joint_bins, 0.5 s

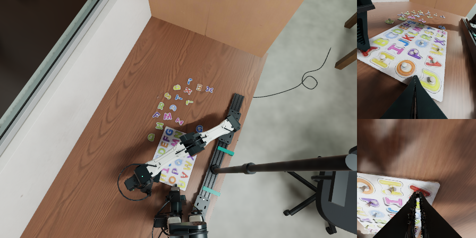R joints 55 157 146 -82 0 -47, 295 152 23, -3 -2 -100, 98 20 -4, 8. L joints 26 94 9 -12 62 89, 155 165 19, 34 -81 -47, -89 -44 13, 0. Camera 166 119 1115, 11 -27 -96, -92 -39 0

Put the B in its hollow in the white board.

128 113 125 130 130 138 71 128 128 128 128 128 128 0
